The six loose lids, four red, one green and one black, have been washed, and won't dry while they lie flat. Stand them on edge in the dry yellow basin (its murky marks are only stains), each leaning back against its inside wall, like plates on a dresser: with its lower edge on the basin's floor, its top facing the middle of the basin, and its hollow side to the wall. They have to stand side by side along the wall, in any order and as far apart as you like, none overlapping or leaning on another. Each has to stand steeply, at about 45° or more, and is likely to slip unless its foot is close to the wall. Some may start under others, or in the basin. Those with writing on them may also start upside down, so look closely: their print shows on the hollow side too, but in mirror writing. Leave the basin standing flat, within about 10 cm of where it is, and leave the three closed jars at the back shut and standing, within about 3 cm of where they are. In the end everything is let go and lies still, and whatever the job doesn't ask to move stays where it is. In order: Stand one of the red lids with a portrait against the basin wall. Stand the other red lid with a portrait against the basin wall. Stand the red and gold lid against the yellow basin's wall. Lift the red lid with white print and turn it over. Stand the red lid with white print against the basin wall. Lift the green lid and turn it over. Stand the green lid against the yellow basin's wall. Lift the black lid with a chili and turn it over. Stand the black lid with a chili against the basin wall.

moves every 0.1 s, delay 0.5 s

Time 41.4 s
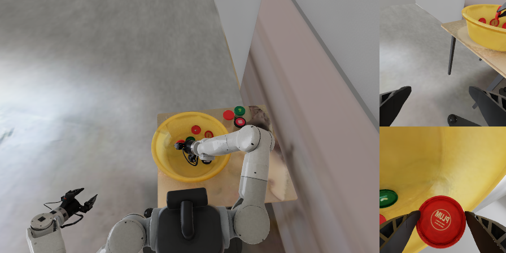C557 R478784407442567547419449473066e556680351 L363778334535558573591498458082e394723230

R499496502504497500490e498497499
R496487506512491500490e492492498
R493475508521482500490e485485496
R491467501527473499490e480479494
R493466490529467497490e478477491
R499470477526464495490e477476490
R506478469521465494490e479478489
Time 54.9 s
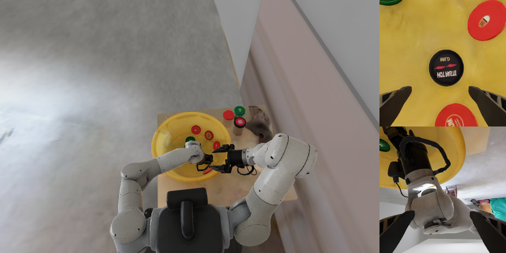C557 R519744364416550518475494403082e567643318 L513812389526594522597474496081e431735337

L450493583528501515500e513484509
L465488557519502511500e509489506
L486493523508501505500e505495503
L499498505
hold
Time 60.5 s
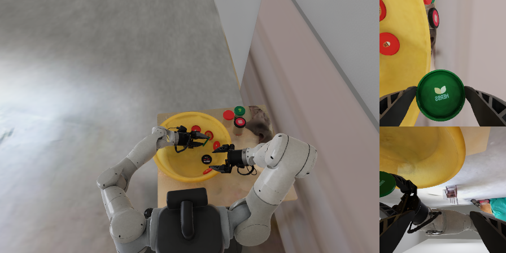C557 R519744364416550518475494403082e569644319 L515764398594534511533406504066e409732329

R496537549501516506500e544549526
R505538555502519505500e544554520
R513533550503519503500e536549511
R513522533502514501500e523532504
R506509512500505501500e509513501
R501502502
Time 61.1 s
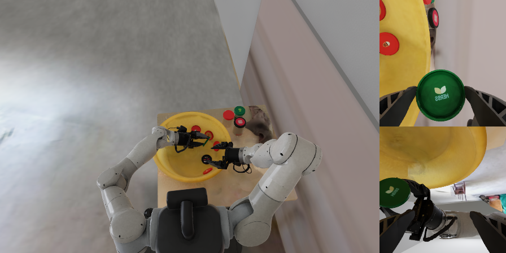C557 R518754379417545533461494408082e579655324 L515764398594533511533406504066e409733329

hold
hold
hold
R493501506e496501505
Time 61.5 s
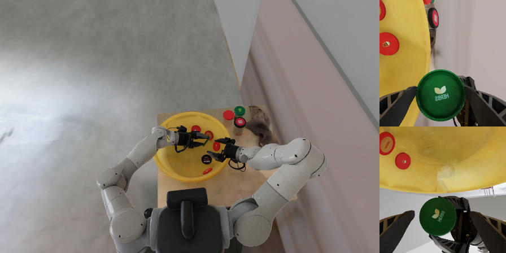C557 R522764393424542549444495417082e590669328 L515764398594533511533406504066e409733329

R479501517e489505513
R474501518e487505515
R485500509e493503508
R497501502
hold
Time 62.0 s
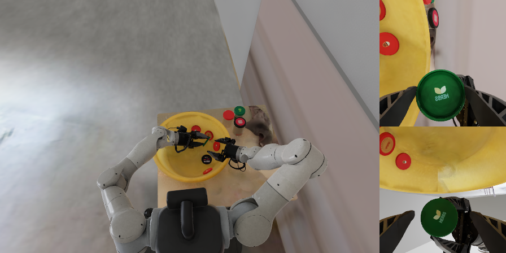C557 R521764394423541549444495417082e590670329 L515764398594533511533406504066e409733329

hold
hold
R500501500500500500493
R499500500500500500493
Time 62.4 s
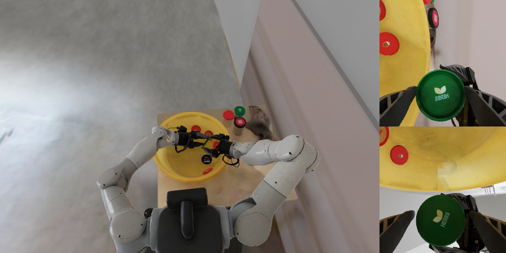C557 R515764399423541549444495417082e587671333 L515764398594533511533406504066e409733329

R499500500500500500486
R500500500500500500486
R500500500500501500486
R500500500500501499486
R501500501500500499486
R501500501500500500493
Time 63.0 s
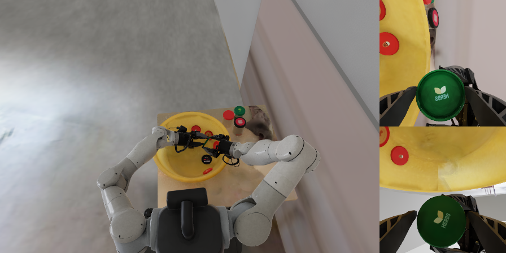C557 R515764399423541549444495417071e587671333 L515764398594533511533406504066e409733329

R501500501500500500493
R500500500500500500493 L499500500501500500517
L499500500501500500517
L499500500500500500512
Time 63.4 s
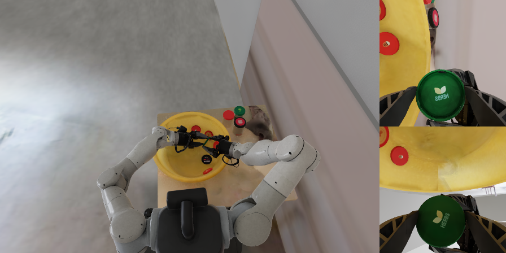C557 R515764399424542549444495417066e587671333 L515764398594533511533406504066e409733329

hold
hold
hold
L495498499e496498498
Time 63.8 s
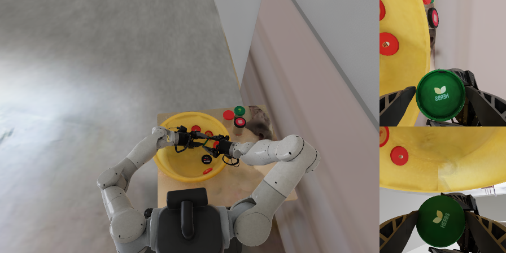C557 R515764399423542549444495417066e587671333 L516764398594533511533406504080e409733329

L485495495501500501500e487493494
L474490488e475488487
L466484479502501502500e467483480
L461481471503501502500e461478472
L460479463e460474465
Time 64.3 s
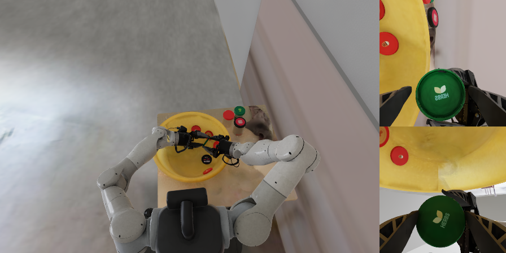C557 R515764399423542549444495417066e587671333 L515764398594533511533406504081e406732328

L462478456e462473459
L466478452500502500500e467473455
L473479450499501500500e473475454
L479480453498500499500e479478455
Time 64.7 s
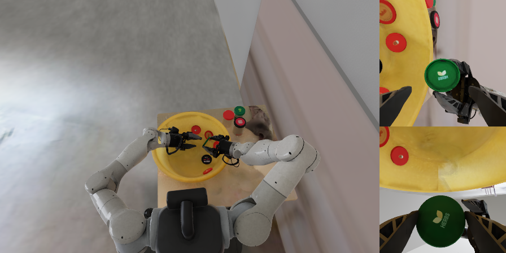C557 R515764399423542549444495417066e587671333 L500758391593535512535406501081e395725320

L486483458e486482461
L492487468499500499500e491487470
L497492480e496493482
L500497492e499498494
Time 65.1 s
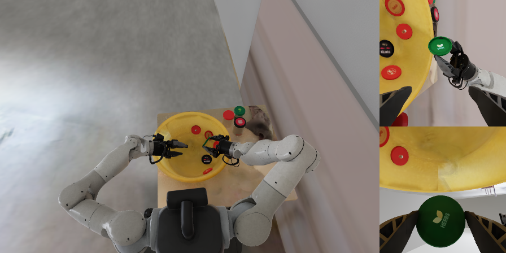C557 R515764399423542549444495417066e587671333 L483749373593535512535406502081e380715304

L501499498
hold
hold
hold
